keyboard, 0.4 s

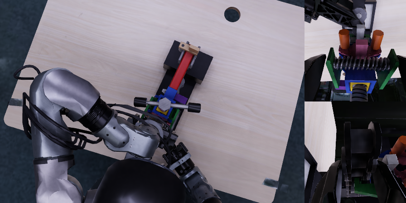R 13 983 94, -59 -2 81, 1 -100 -2, 31. L 4 878 90, 12 95 27, -90 -1 43, 81. Camera 1082, 0 99 17, 100 0 0

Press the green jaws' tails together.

R> f3 x31 L> r3 s2
